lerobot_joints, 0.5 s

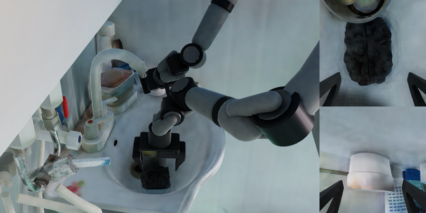R joints -83 12 -117 -72 -13 41 -61, 508 -219 167, 30 -65 -69, 86 50 -10, 77. L joints -48 36 -66 -100 -7 55 -56, 444 115 110, 3 -6 -100, -99 -12 -2, 88. Camera 312 909 830, 14 -82 -55, -99 -16 0
{"right_j1.pos": -82.6, "right_j2.pos": 12.4, "right_j3.pos": -117.2, "right_j4.pos": -72.0, "right_j5.pos": -12.8, "right_j6.pos": 40.7, "right_j7.pos": -60.7, "right_grip.pos": 86, "left_j1.pos": -47.7, "left_j2.pos": 35.9, "left_j3.pos": -66.2, "left_j4.pos": -99.6, "left_j5.pos": -6.6, "left_j6.pos": 55.2, "left_j7.pos": -56.0, "left_grip.pos": 98}

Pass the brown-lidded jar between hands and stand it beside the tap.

{"right_j1.pos": -82.2, "right_j2.pos": 12.3, "right_j3.pos": -117.0, "right_j4.pos": -71.4, "right_j5.pos": -12.7, "right_j6.pos": 40.5, "right_j7.pos": -61.6, "right_grip.pos": 87, "left_j1.pos": -48.6, "left_j2.pos": 51.2, "left_j3.pos": -60.9, "left_j4.pos": -110.4, "left_j5.pos": 0.8, "left_j6.pos": 42.3, "left_j7.pos": -57.0, "left_grip.pos": 100}
